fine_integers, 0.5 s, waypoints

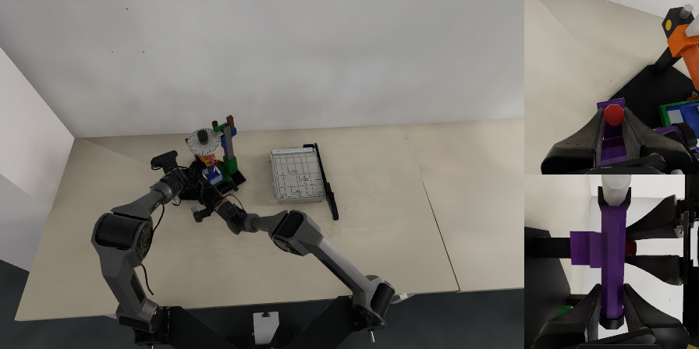R 435 204 64, 74 67 1, -1 0 100, 22. L 437 262 78, 54 23 -81, 38 -92 0, 18. Camera -130 5 992, 53 -3 -85, -6 -100 0
43542,20433,6379,7645,17161,17279,2184,43704,26202,7841,-28228,-5578,-9157,1776

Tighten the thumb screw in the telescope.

43537,20406,6382,7639,17152,17290,0,43833,26166,7519,-29161,-2476,-9693,1115
